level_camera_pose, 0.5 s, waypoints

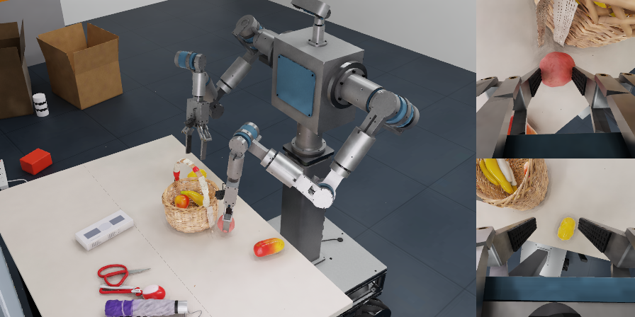R -163 1136 1681, -7 96 -28, -70 15 70, 76. L -39 1236 1405, -11 99 12, 12 -10 99, 48. Camera 1275, 0 56 83, 100 0 0
R459784670493596472430515570076 L490809601489599512512490599048

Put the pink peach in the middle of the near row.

R459784670493596472430515570077 L498804619491599514534490594003
